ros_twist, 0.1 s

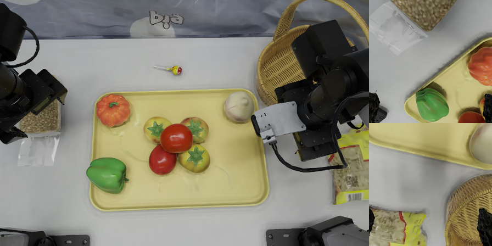R 224 -232 176, 4 0 -100, 97 23 4, 93. L 262 268 172, 0 -1 -100, 72 -69 0, 94. Camera 55 -7 721, 32 -2 -95, -3 -100 1

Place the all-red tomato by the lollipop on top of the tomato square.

right_twist: {linear: {x: -0.002, y: -0.046, z: -0.001}, angular: {x: 0.00, y: 0.00, z: 0.00}}
right_gripper: {position: 0.094}
left_twist: {linear: {x: 0.000, y: 0.000, z: 0.000}, angular: {x: 0.00, y: 0.00, z: 0.00}}
left_gripper: {position: 0.094}
